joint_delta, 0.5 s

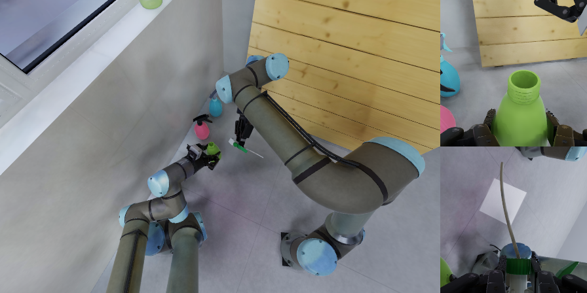R joints -54 -114 -68 -135 126 -85, 367 -8 324, -83 13 -54, -55 -33 76, 28. L joints -71 -53 -158 -17 48 -142, 376 104 226, 69 -48 -55, -57 -82 0, 56. Camera 59 15 965, 41 7 -91, 9 -99 -4

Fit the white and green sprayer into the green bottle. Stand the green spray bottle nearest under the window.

R514429698280648276473 L500500500500500500460
